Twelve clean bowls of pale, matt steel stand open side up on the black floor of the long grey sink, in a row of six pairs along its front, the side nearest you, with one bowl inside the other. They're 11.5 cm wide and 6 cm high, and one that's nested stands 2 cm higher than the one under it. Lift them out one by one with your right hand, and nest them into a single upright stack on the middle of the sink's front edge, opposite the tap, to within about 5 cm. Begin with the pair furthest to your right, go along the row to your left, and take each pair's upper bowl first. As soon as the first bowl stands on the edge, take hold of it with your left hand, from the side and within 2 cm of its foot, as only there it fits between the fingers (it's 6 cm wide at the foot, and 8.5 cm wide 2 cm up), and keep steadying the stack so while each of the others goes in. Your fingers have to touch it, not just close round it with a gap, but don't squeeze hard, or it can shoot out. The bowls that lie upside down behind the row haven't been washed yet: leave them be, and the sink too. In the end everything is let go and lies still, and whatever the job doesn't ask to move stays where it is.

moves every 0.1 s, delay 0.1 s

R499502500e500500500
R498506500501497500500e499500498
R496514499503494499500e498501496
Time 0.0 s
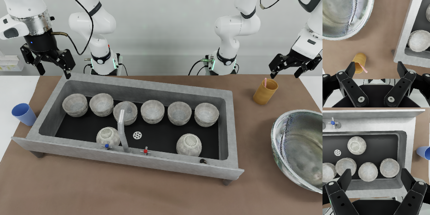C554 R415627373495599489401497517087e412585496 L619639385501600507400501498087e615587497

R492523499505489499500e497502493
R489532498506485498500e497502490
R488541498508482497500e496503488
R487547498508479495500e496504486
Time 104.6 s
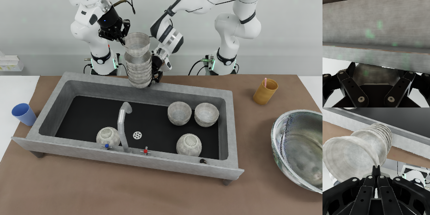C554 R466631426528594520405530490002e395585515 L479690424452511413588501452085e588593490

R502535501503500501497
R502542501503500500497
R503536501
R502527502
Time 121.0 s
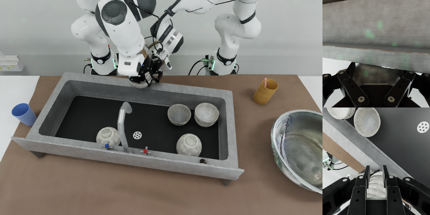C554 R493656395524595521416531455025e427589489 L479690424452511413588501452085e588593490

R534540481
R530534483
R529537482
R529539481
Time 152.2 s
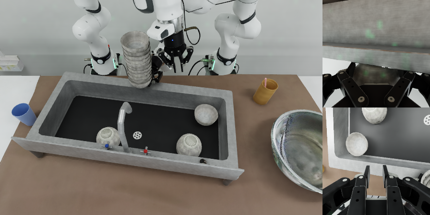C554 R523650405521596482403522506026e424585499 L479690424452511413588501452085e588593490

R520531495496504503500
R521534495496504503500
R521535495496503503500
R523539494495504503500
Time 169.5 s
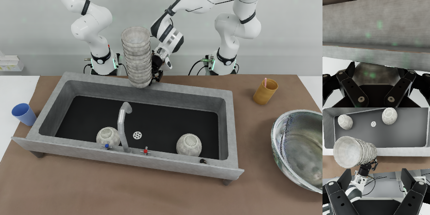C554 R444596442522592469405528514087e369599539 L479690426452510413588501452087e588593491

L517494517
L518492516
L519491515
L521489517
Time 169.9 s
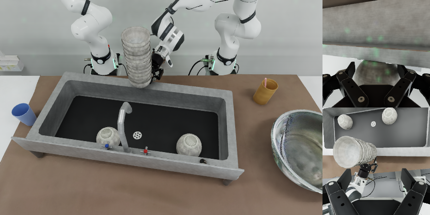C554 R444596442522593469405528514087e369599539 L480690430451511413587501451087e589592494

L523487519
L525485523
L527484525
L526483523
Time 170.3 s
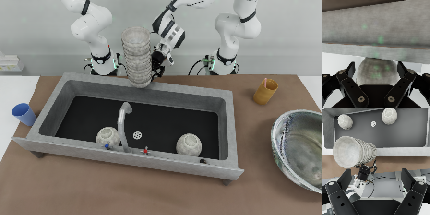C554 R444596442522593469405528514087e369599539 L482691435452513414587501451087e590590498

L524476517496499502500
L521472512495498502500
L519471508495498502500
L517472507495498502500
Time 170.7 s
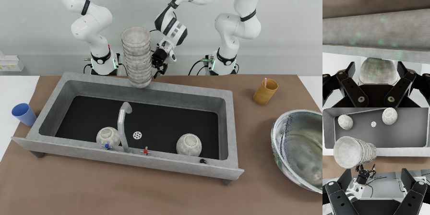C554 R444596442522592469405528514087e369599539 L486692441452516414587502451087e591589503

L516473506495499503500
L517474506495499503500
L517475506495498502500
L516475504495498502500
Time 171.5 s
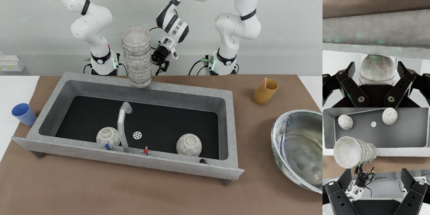C554 R444596442522592469405528514087e369599539 L488691445451516414587502451087e594588508

L512476498495498502500
L510476497495498503500
L506475498495499503500
L502477499495500503500
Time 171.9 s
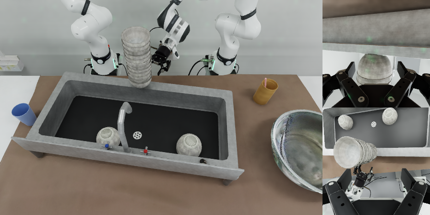C554 R444596442522592469405528514087e369599539 L491691444453515413588502452087e595587511

L500481499496500502500
L499488499
L499495499
hold
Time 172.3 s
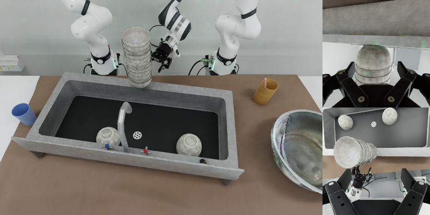C554 R444596442522592469405528514087e369599539 L491685444452511413588502452087e597587515

L499503499
L499504499
L498504499
L498504499
L498503499
L498503499
L498503499
L498503499
L498503499
L498503499
L498502499
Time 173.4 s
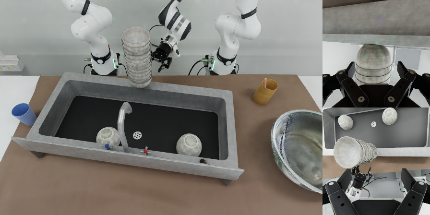C554 R444596442522592469405528514087e369599539 L491685444452511413588502452087e597587515

L498500499
L498499499
L499498498
L499499498
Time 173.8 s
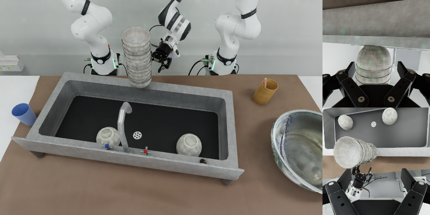C554 R444596442522592469405528514087e369599539 L491686444452511413588502452087e597587515

hold
hold
hold
hold
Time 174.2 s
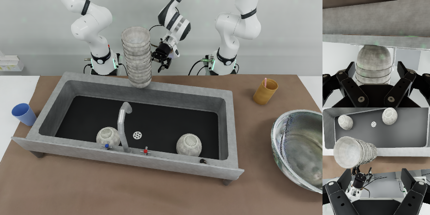C554 R444596442522592469405528514087e369599539 L491685444453511413588502453087e597587514

hold
hold
hold
hold
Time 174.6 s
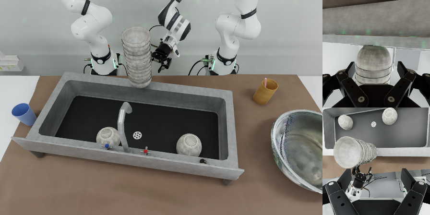C554 R444596442522592469405528514087e369599539 L491686444453511412588502453087e597587514

hold
hold
hold
hold
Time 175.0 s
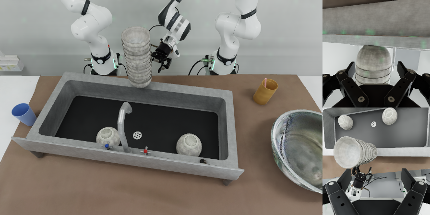C554 R444596442522592469405528514087e369599539 L491686444453511412588502453087e597587514

hold
hold
hold
hold
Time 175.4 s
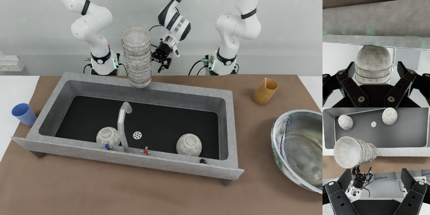C554 R444596442522592469405528514087e369599539 L491685444453511412588502453087e597587514

done
